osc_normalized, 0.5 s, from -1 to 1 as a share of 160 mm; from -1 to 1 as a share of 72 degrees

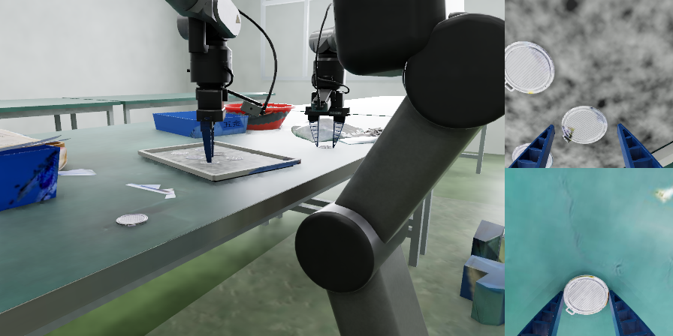R 238 -324 15, 0 0 -100, 96 28 0, 41. L 339 46 28, 0 0 -100, -62 78 0, 55. Camera -237 657 191, 58 -78 -23, -80 -60 0

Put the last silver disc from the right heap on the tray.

[0.010, 0.157, 0.284, 0.002, 0.000, 0.111, 0.30, -0.075, 0.156, 0.207, 0.001, 0.002, 0.000, -0.11]
